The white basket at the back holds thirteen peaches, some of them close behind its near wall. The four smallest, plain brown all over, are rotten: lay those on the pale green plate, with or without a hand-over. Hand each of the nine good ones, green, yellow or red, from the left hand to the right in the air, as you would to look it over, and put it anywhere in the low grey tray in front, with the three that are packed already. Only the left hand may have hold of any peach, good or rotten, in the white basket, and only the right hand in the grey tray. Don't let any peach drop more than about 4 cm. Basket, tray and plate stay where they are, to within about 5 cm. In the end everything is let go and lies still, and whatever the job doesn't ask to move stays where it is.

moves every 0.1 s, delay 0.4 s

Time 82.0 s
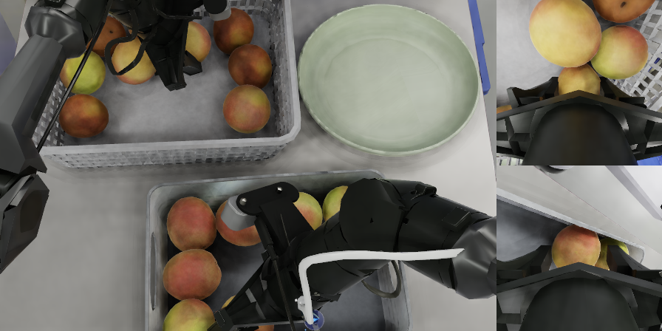C562 R494678294449585487429450451063 L475680383529591529479476595049

R510473518497509507500 L512459479501497487500
R506475516497510508500 L515472475499497486500
R504475516497510508500 L518480471498498486500
R504475516497510508500 L521485467497498485500
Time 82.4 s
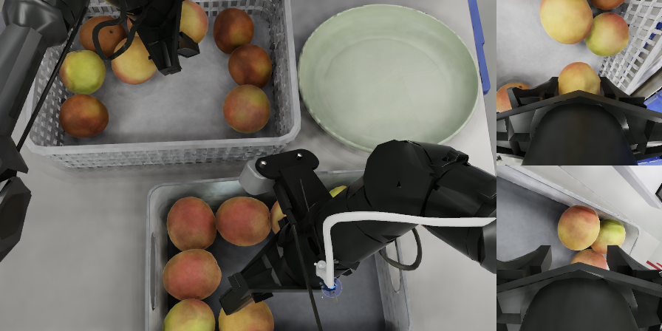C562 R497670299447584488428448453063 L475668381531589533477473594049

R502480510497507507500 L518488478499499489500
R502480510497507507517 L518489478499499489500
R502478511497508508517 L519491474498498488500
R502476514497509509508 L522492467497498486500
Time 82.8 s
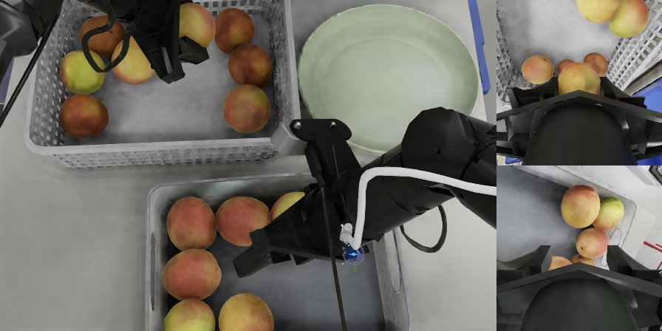C562 R500664306440580492427442464063 L479658370543585531470481594049

R501479510498507507500 L518493478498499489500
R501478511498508508500 L519493478498499487500
R502476513497509509500 L520494474496498484500
R502475513497509509500 L519495473495498484500
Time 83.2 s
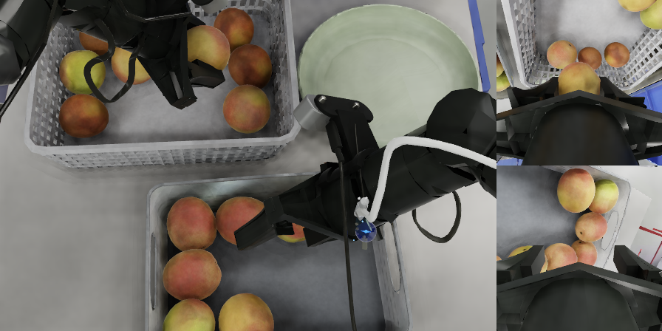C562 R502661311435576495428437473079 L484655359551581529467488593049

R503472516496512511500 L521495472494498482500
R504470517495513513500 L520495473493498481500
R503471516496512512500 L518496478494499483500
R502472515497511511500 L517497482494499484500
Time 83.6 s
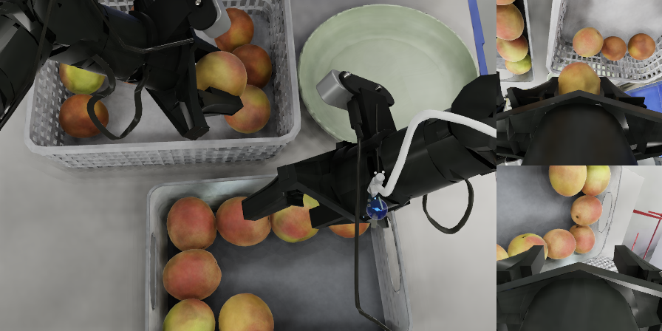C562 R503657315430572500429432481079 L489652349561575527464496593049

R501474513497510511500 L515498485494499485500
R501475512498510510500 L514499486494499487500
R501476511498509509500 L512500488494499488500
R501479509499507508500 L511500490494500490500
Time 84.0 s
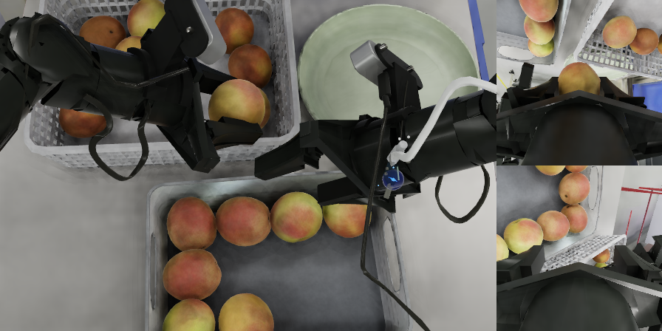C562 R505652321424565507434425495079 L494650340572565524462507592049

R501481508499506507500 L510500492495501491500
R500481508500506507500 L510501492495501491500
R500481508500506506500 L510501491495501491500
R500481508500506507500 L510501491494501491500
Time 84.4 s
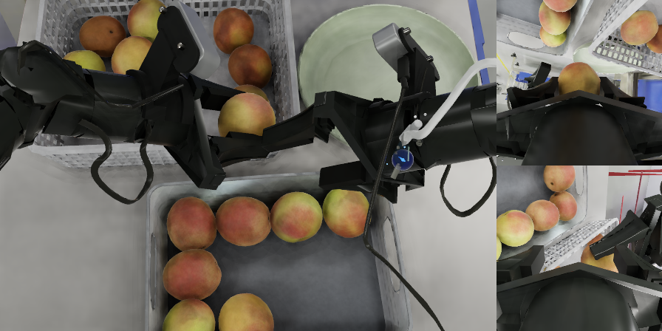C562 R506649325421560512439420503079 L496649336578557524462514591049

R500482506500504506500 L510501493495502492500
R499484504500503505500 L509501495496502494500
R499486502501502504500 L508502496496502496500
R498486501501501503500 L507502496496502496500
